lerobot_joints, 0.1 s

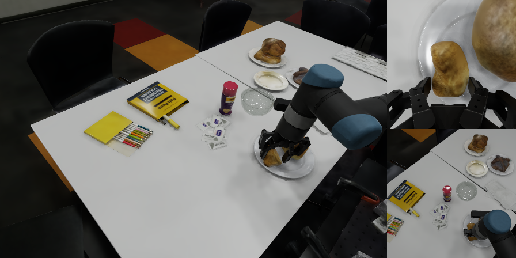R joints -197 -68 132 -156 -85 24, 469 17 32, 6 7 -100, -66 -75 -9, 58. Camera 253 530 608, 54 -46 -71, -59 -81 7
{"j1.pos": -197.2, "j2.pos": -67.8, "j3.pos": 131.5, "j4.pos": -155.8, "j5.pos": -85.3, "j6.pos": 24.1, "grip.pos": 69}

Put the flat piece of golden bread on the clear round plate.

{"j1.pos": -197.2, "j2.pos": -71.7, "j3.pos": 130.8, "j4.pos": -151.2, "j5.pos": -85.3, "j6.pos": 24.1, "grip.pos": 69}
